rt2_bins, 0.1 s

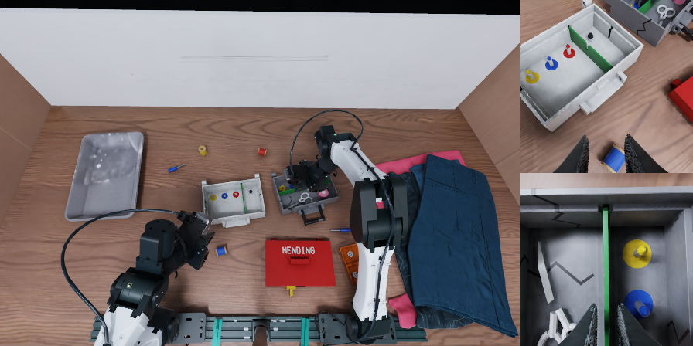R 407 -116 38, -14 48 -87, 97 25 -1, 12. L 224 144 155, 59 -47 -66, -56 -82 8, 21. Camera 41 18 876, 45 -1 -89, 0 -100 1

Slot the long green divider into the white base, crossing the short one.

0 128 128 128 128 128 128 222 128 128 128 128 128 128 196
